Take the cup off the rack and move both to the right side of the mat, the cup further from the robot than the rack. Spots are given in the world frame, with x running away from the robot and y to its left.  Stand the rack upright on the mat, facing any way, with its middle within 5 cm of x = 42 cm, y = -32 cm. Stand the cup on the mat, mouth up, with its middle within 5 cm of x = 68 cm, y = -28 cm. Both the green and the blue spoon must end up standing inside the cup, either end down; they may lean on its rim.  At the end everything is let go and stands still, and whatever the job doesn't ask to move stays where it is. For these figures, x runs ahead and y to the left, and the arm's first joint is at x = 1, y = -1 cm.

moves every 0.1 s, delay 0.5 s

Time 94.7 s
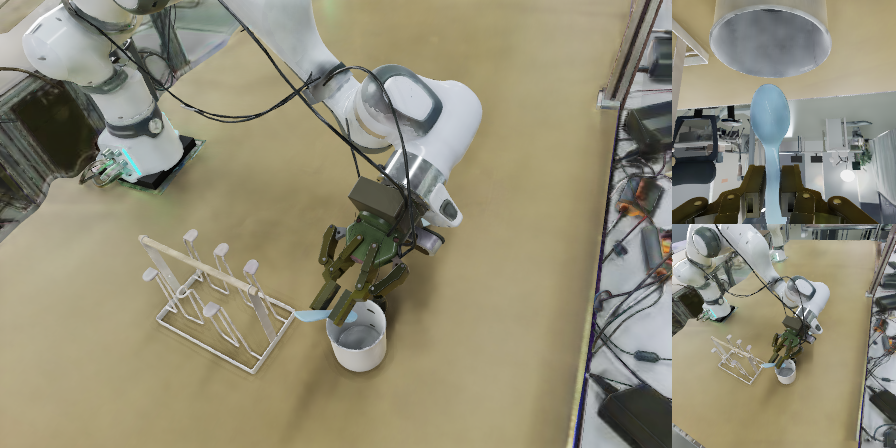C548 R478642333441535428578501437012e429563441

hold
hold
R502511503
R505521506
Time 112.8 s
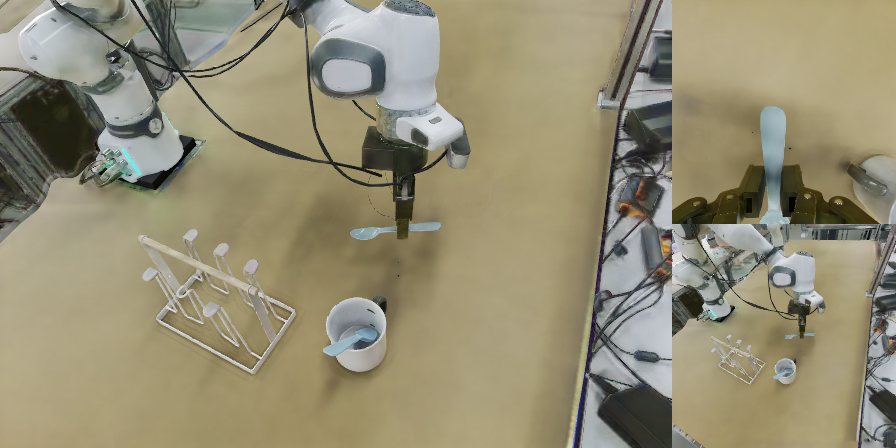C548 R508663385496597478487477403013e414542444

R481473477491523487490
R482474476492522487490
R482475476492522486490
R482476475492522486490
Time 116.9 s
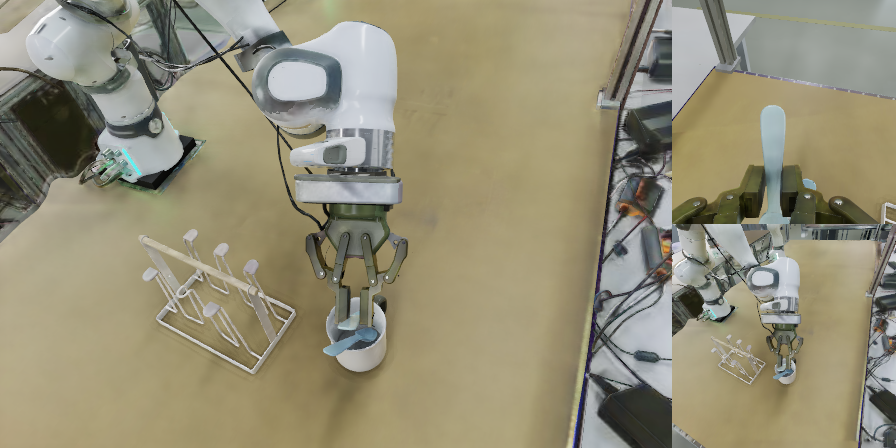C548 R488640329489570430401500516013e416542448

R500501502
R500501502
R500501502
R500501502
R500501502
R500501502
R499501502
R499501502
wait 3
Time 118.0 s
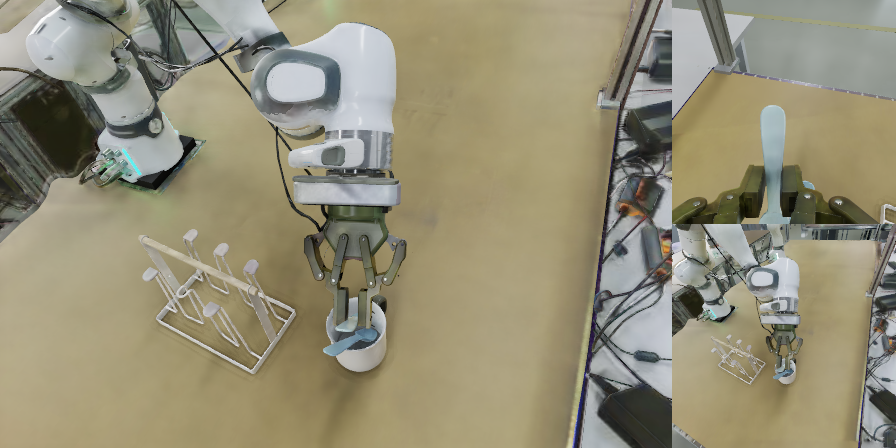C548 R488640329489570430401500516013e416542448

hold
R500509504
R501520507
R502532511
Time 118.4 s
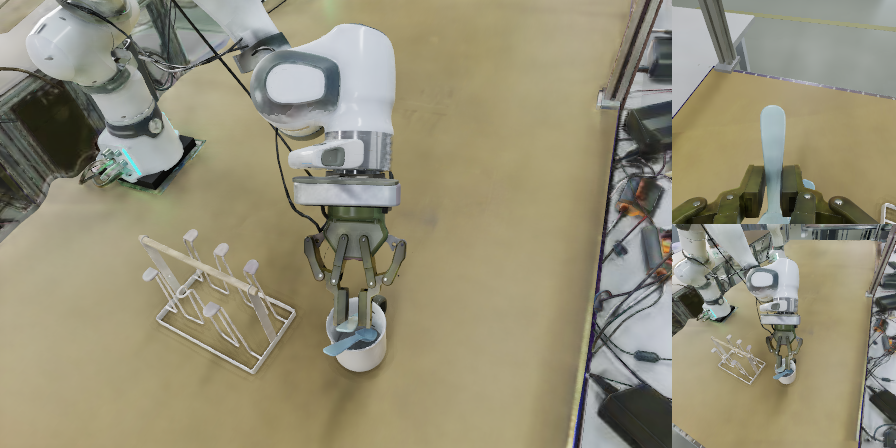C548 R488641329489570430401500516013e416542448

R503538511
R503534507
R503530504
R503524501
R502519500
R502516500
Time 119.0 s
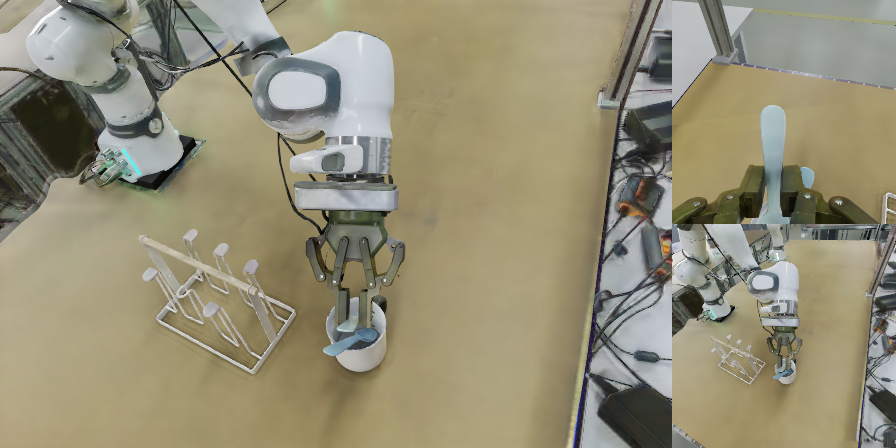C548 R488648333489572431401501516013e417543448

R502512499
R502510499
R502509499
R502509499
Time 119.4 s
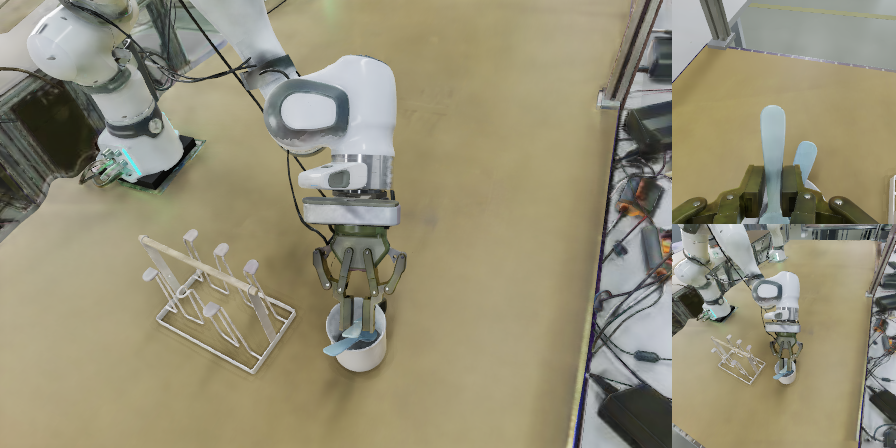C548 R488657335489572431401501516013e421546448

R501510499
R501510499
R501507498498499501516
R501504497498499501516
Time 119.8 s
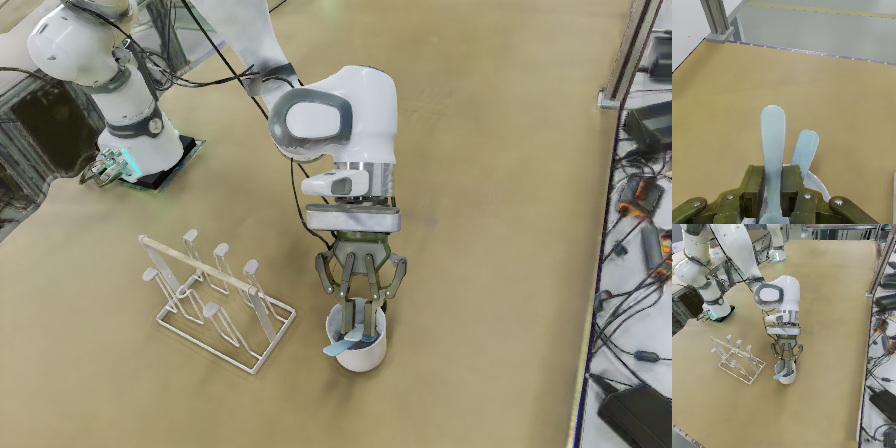C548 R488660336489572431401501517013e422548448

R501502497498499501516
R501501497498500501510
R501501497
R501501497
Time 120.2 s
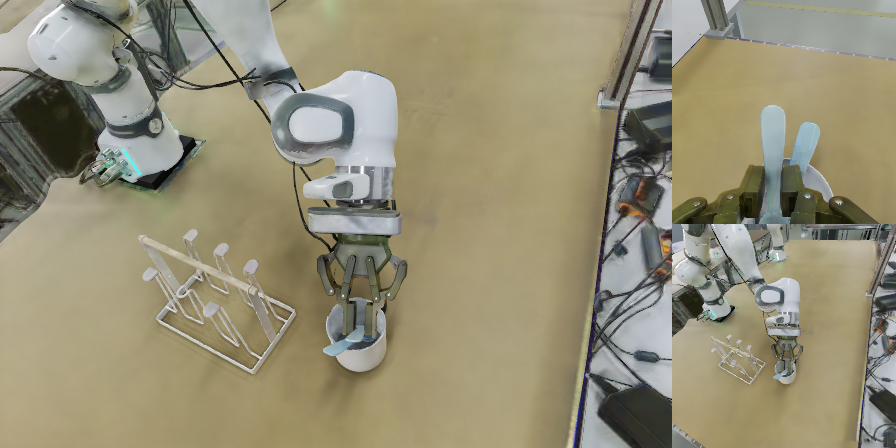C548 R488663337489571431401500517013e423549448

R501501496
R500501496
R501501496
R501500496
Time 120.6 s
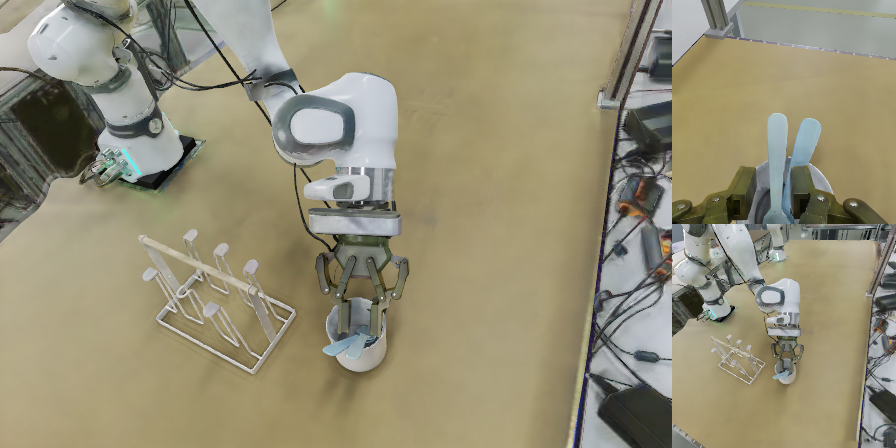C548 R488663337489571431401501517029e423549448

R501500497
R501500496
R501500496
R501500496
R501500497
R501500497
R502500497
R502500497
R502499497
R502499497
R501499497
R501499496
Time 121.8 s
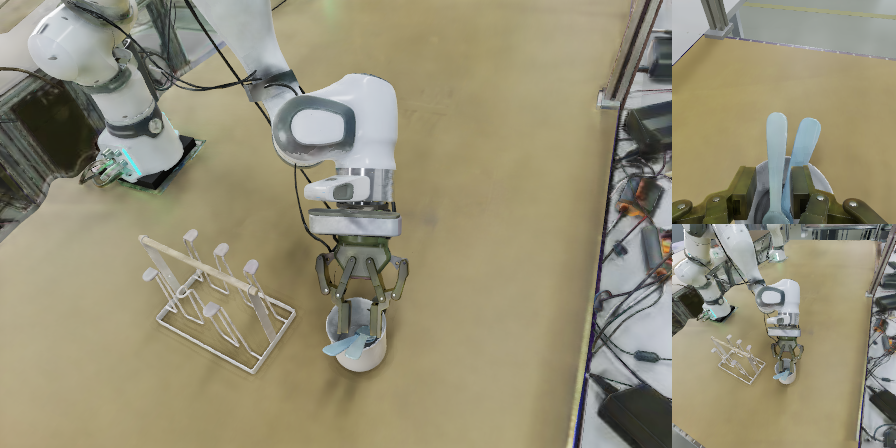C548 R488663337489571430401500516029e424549448

R501499496
R501499497
R502499497
R502499497
R502499497
R502499497
R502499497
R502499497
R501500497
R501500498
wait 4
R501492505
R502485512
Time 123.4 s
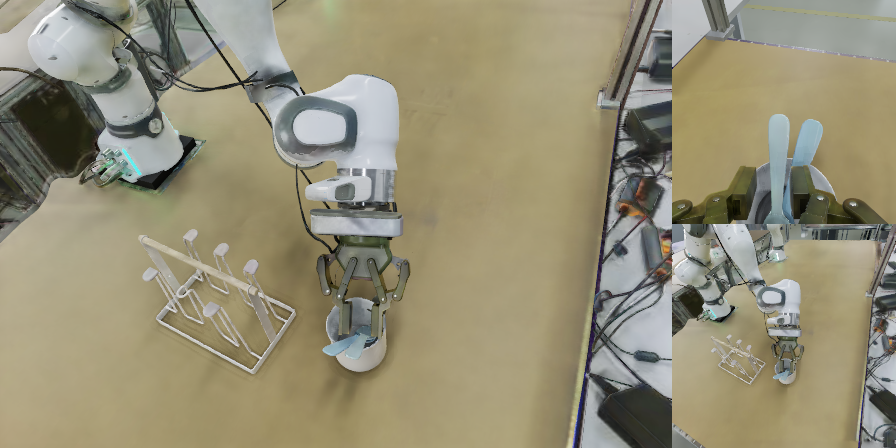C548 R489663336488570430401500516029e424550449

R502473518
R501462524
R499451523502500500534
R495445523503499500534
R490447519504499500534
R488451517505499501524
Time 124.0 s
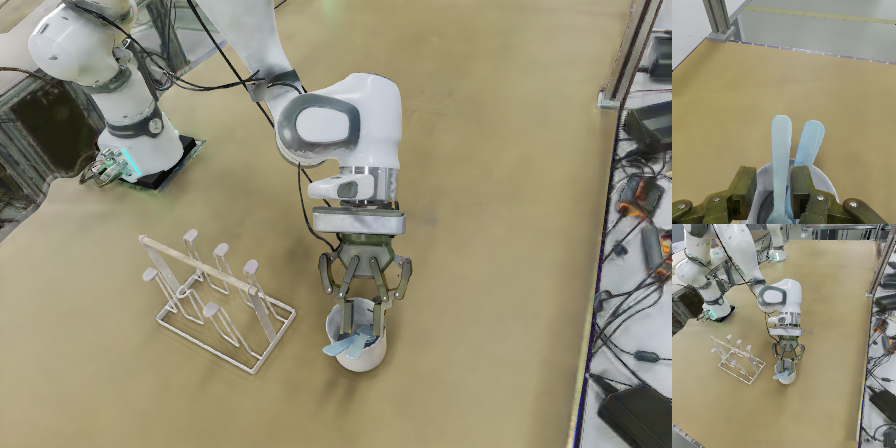C548 R490661337488569429401500516029e423549450

R487469515505499501515
R489486515506498501506
R490500515506498501500
R491506514506498501500
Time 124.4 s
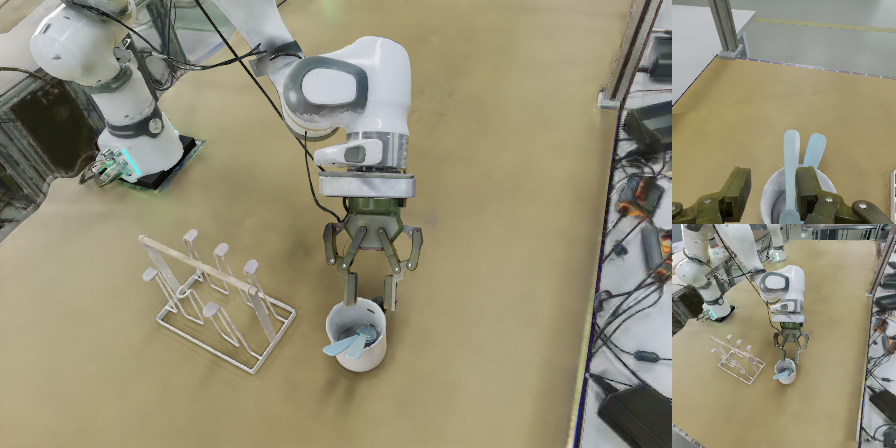C548 R493646340488567427401501517048e420543453

R493506514506498501500
R495504513505498501500
R496503513505498501500
R496502512505498501500
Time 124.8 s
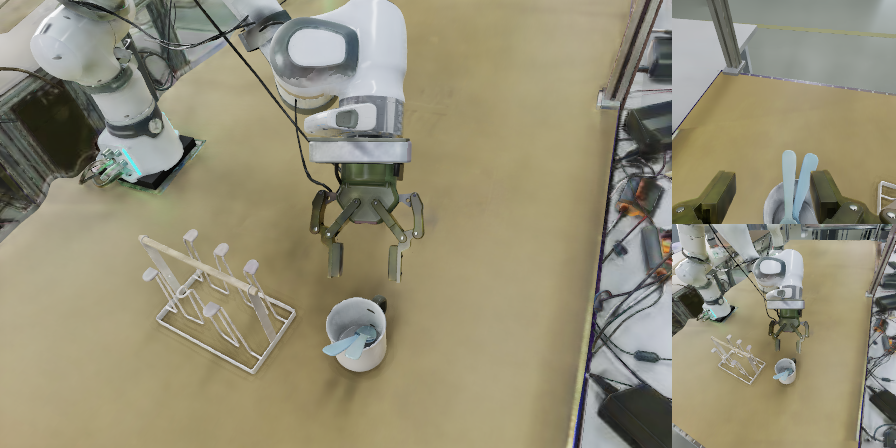C548 R492637340488567427402502517063e415538455

R495502512505499501500
R495502511505499501500
R495502511505499501500
R495502511505499501500
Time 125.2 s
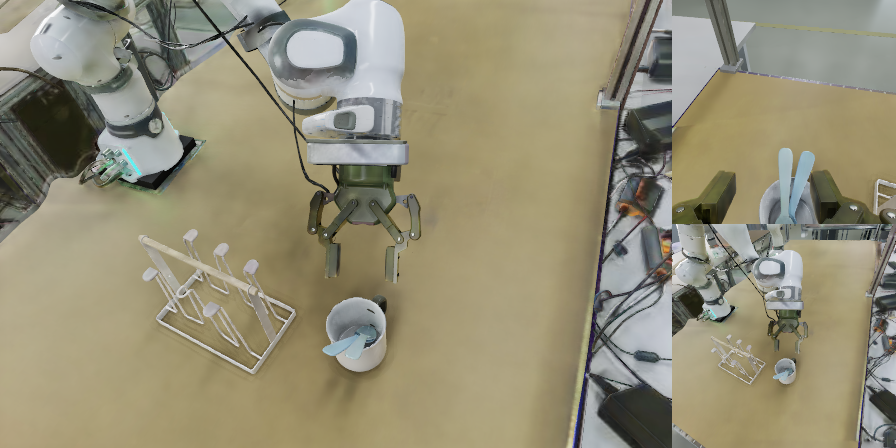C548 R491638341488567427402501517063e415538455

R495502511505499500500
R495502511505499500500
R495502511505499500500
R495502511505499500500
R495501511505499500500
R495501510505499500500
R495501510505499500500
R495501510505499500500
R495501510505499500500
R495501510505499500500
R496501509504499500500
R497501506503499500500
R498501503
R499502501
R500502500
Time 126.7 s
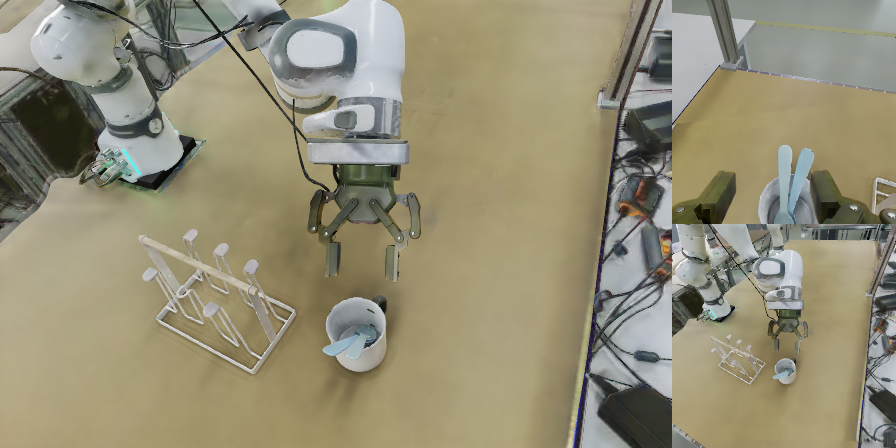C548 R491638342488568428401500517063e415538455

R500502499
R500502499
R501502499
hold
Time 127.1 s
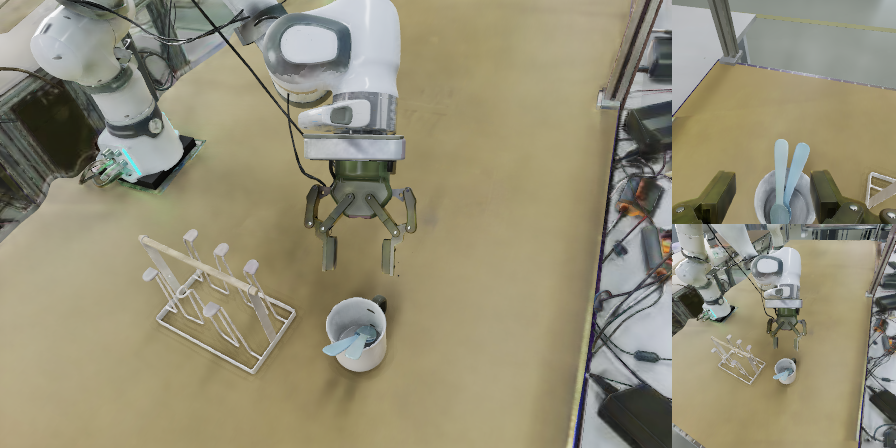C548 R490638344488570429401499516063e413536455

hold
hold
hold
hold
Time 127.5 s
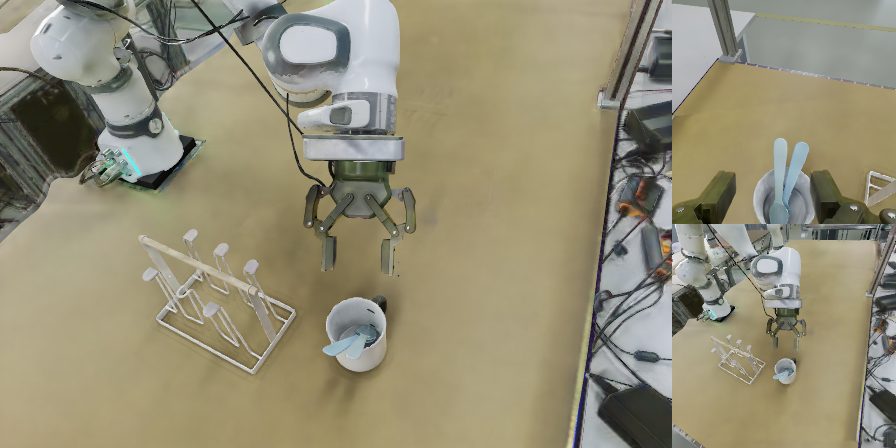C548 R490638344488570430401499516063e413536455

hold
hold
hold
hold
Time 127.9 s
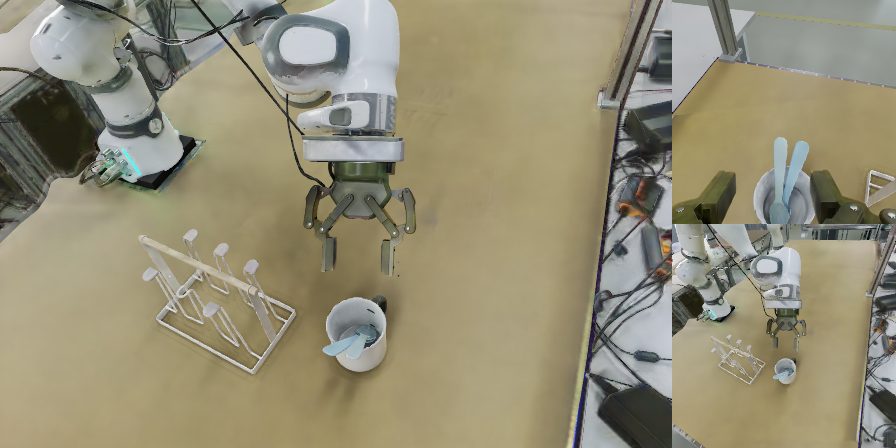C548 R490638344488570430401499516063e413536455

done
